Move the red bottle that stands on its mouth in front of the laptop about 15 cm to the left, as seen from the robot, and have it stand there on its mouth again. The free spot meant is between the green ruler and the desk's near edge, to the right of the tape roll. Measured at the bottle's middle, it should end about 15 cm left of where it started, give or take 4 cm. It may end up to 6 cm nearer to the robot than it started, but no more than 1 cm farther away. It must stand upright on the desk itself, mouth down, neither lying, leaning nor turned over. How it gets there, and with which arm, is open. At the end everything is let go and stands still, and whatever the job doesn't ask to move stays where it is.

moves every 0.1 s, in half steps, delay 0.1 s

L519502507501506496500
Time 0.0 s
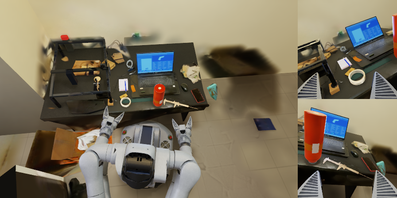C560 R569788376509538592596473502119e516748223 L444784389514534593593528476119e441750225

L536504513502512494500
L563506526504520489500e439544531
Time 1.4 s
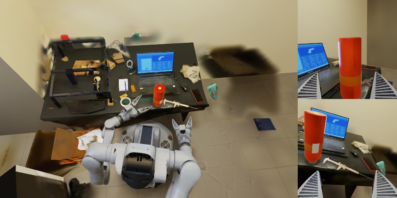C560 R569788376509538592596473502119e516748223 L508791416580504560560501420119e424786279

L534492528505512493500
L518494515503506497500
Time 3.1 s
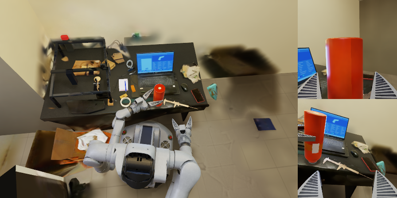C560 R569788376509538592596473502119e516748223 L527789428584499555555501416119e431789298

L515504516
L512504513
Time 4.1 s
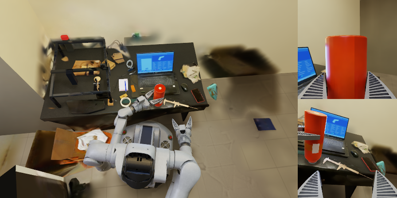C560 R569788376509538592596473502119e516748223 L530790431583500555555501417091e433789301

L500480500
L494468500
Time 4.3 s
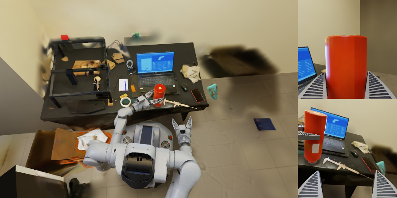C560 R569788376509538592596473502119e516748223 L530790431584500555555500416091e433789301

L490460498
L492474499
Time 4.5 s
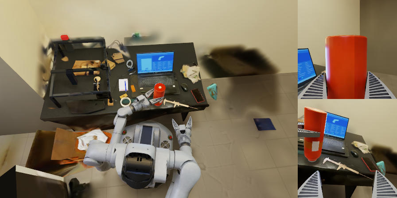C560 R569788376509538592596473502119e516748223 L529785431583500555555501417091e432789301

L498490499
hold
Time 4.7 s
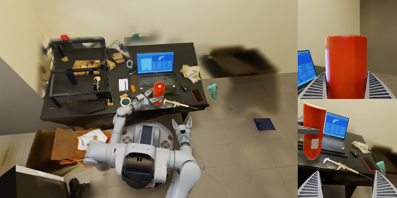C560 R569788376509538592596473502119e516748223 L529784431583500555555501417091e432789301

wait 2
L484494498
L467492496
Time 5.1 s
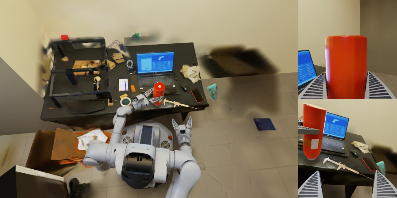C560 R569788376509538592596473502119e516748223 L527784431584500555555501416091e431789301

L441492493
L423496490
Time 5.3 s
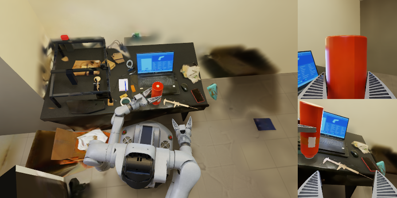C560 R569788376509538592596473502119e516748223 L522783431584500555555501416091e429788299

L410502490
L406506488
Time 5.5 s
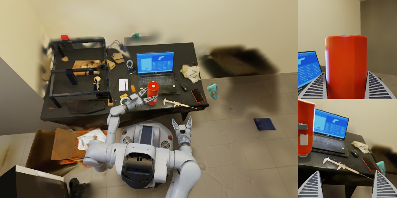C560 R569788376509538592596473502119e516748223 L514783430583500555555501417091e426788298

L412518489
L421528490
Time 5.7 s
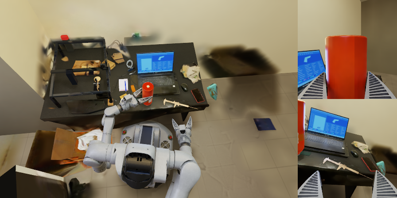C560 R569788376509538592596473502119e516748223 L504783429583500555555501417091e422787296

L440530490
L456524492
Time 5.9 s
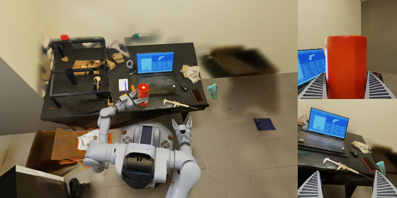C560 R569788376509538592596473502119e516748223 L497786429583500555555501417091e419786295

L476518495
L488518498
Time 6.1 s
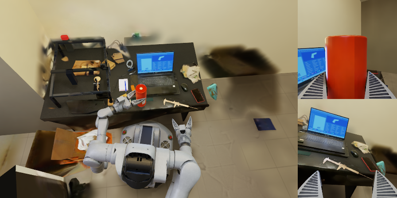C560 R569788376509538592596473502119e516748223 L493789428584500555555501416091e418786294

L496514499e482494497
L498512499e481494499
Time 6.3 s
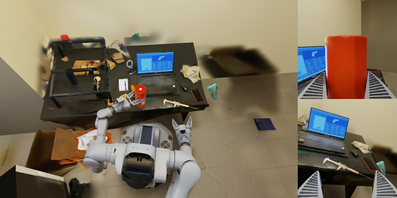C560 R569788376509538592596473502119e516748223 L492790428584500555555501416091e417786294

L499510497
L498510499
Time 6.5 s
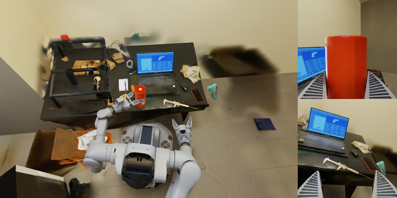C560 R569788376509538592596473502119e516748223 L492790428584499555555501416091e415785295

L500510500
L500508500
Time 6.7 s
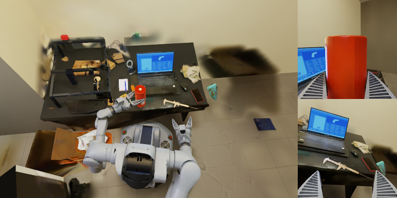C560 R569788376509538592596473502119e516748223 L492790428584499555555501416091e415785295

L500508500
L500510500
L500508500
L498508499
L498508499500498500531
L500508500500498500531
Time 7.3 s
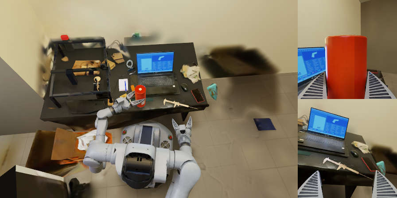C560 R569788376509538592596473502119e516748223 L492790428584499555555501416094e415785294

L500508500497500501522
hold
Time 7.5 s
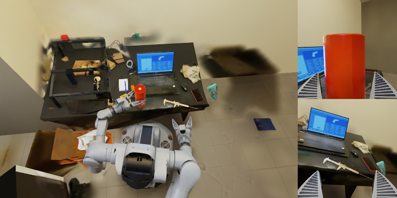C560 R569788376509538592596473502119e516748223 L492791428583499555555501417119e415785294

hold
hold
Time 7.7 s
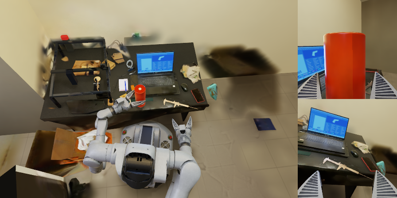C560 R569788376509538592596473502119e516748223 L492792428583500555555501417119e415785294

hold
L483498487
L464496476
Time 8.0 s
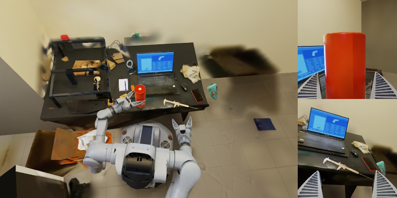C560 R569788376509538592596473502119e516748223 L491791427583500555555501417119e415785294

L451494465
L452492463
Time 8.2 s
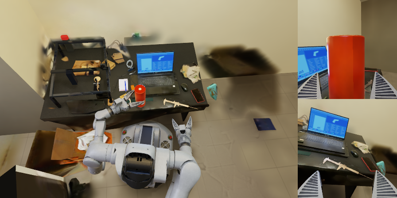C560 R569788376509538592596473502119e516748223 L487791425583500555555501417119e413784291

L459494468e461480468
L474498478e463482480
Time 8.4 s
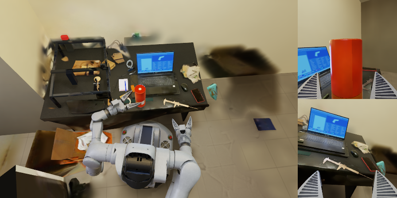C560 R569788376509538592596473502119e516748223 L482789422583500555555501417119e411783288

L468478477
L457450471
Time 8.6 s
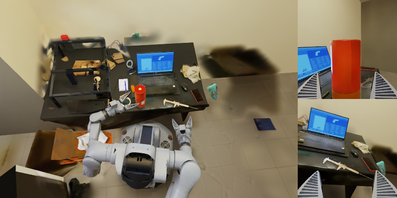C560 R569788376509538592596473502119e516748223 L479788420583500555555501417119e407781286

L474468478
L496494488e486490491
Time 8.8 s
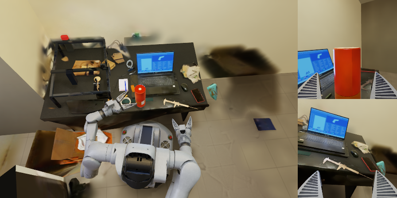C560 R569788376509538592596473502119e516748223 L475783417583500555555502417119e405780283

L500502496e491494497
hold
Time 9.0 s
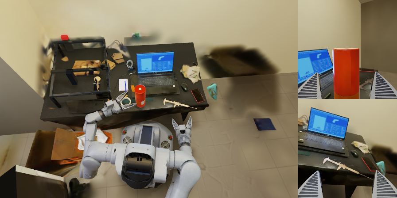C560 R569788376509538592596473502119e516748223 L475783416583500555555501417119e404779283

hold
hold
